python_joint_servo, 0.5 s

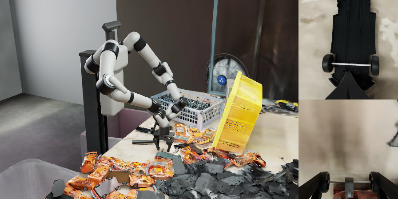R joints -40 53 -69 -107 -19 45 -57, 384 -221 33, 0 -7 -100, 100 0 0, 60. L joints -37 20 -68 -65 -21 -60 -75, 255 7 15, -63 -17 -76, -4 98 -19, 0. Camera 806 -1664 864, -31 89 -34, 94 33 0
right.servo_j([-0.699, 0.934, -1.198, -1.870, -0.326, 0.791, -0.991])
right.gripper.move(0.060)
left.servo_j([-0.648, 0.349, -1.188, -1.126, -0.366, -1.049, -1.314])
left.gripper.move(0.000)

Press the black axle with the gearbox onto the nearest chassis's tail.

right.servo_j([-0.986, 1.140, -1.324, -2.209, -0.338, 0.671, -1.185])
right.gripper.move(0.048)
left.servo_j([-0.644, 0.350, -1.190, -1.122, -0.381, -1.042, -1.313])
